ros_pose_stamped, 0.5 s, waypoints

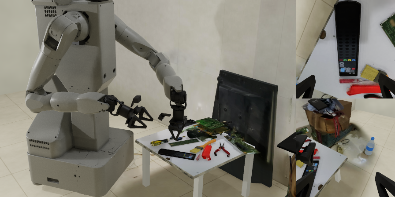R 449 -245 239, 94 0 -34, 0 -100 -1, 89. L 558 -89 122, 0 -1 -100, 2 100 -1, 88. Camera 959 -1659 910, -32 88 -34, 94 34 0
right_pose: {position: {x: 0.4490, y: -0.2447, z: 0.2386}, orientation: {x: -0.819, y: 0.006, z: -0.574, w: 0.005}}
right_gripper: {position: 0.0894}
left_pose: {position: {x: 0.5584, y: -0.0892, z: 0.1220}, orientation: {x: 0.010, y: 1.000, z: -0.004, w: 0.001}}
left_gripper: {position: 0.0881}

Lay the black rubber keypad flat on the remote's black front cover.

left_pose: {position: {x: 0.5585, y: -0.0869, z: 0.1206}, orientation: {x: 0.009, y: 1.000, z: -0.002, w: -0.001}}
left_gripper: {position: 0.0900}
